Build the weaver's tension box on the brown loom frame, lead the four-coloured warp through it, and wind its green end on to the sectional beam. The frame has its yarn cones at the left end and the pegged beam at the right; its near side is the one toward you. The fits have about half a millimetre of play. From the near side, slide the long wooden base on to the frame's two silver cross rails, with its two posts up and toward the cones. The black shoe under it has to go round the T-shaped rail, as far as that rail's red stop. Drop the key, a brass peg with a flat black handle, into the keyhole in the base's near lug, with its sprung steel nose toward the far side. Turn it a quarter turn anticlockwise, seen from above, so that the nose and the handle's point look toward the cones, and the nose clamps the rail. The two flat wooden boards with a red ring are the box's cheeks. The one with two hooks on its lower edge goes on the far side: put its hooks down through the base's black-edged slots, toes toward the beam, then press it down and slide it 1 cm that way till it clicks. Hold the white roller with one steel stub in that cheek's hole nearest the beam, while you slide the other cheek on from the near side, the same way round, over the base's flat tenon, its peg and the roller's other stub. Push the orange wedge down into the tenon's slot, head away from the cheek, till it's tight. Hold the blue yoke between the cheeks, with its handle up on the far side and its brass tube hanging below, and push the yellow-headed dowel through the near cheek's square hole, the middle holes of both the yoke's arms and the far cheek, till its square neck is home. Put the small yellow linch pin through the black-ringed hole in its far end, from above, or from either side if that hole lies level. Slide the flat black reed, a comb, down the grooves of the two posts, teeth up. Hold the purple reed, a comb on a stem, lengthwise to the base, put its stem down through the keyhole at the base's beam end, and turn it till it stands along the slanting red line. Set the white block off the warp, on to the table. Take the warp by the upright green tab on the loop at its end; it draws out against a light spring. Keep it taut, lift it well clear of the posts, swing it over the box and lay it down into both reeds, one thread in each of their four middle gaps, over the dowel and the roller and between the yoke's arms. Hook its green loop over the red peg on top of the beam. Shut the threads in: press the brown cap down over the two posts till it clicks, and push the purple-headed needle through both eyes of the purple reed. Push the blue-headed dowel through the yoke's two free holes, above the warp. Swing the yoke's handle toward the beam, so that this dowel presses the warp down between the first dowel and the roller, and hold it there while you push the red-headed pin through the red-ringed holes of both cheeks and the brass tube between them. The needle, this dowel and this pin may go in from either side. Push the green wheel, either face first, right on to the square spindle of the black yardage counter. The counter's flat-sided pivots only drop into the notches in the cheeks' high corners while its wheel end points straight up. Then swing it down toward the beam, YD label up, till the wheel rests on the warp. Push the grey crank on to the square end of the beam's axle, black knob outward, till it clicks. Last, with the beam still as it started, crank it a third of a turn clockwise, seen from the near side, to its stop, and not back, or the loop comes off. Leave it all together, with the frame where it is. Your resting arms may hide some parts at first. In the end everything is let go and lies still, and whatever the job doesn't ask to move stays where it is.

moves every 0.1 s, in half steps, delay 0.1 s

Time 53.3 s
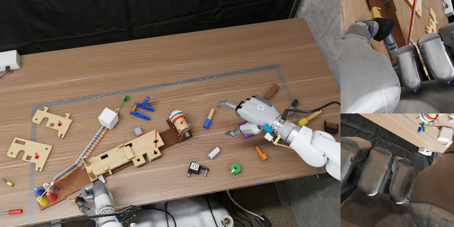C562 R543734366451584522533541415077e643687264 L425770312410542510512501599009e415700205

R453522470489490494500 L509436518495514487495
R448532467487488493500 L517444516491516482495
R448532465487486493500 L514440521493516484495
R448530467487486491500e481530525 L521440527493516484495e483462503
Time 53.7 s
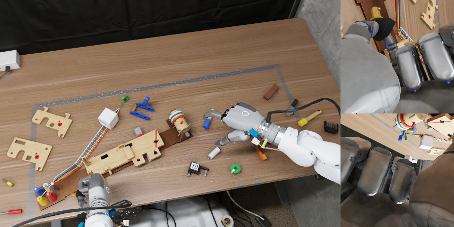C562 R534739359454588511541532415077e641690268 L429760315418555516522505597008e406687208

R446532466486486491500e476534526 L529440530489516482495e494484501
R451520472489488496500 L523446529493512484495
R458516475491490496500 L523444539497512487495
R460520476491490496500 L537450540491516482495e489498536
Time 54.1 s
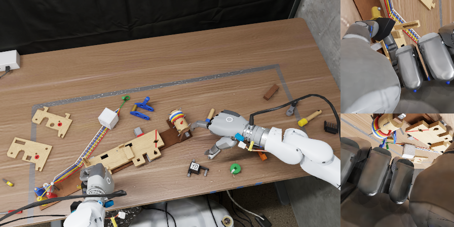C562 R526745354459591500550522416077e638695272 L436752318428567518533511594008e403682211

R466518479493492496500 L531452539495514485495e493508533
R480508490 L529452547497512485495
R492500498 L542460545491514482495
R498500498 L534464544493514484495e490504559
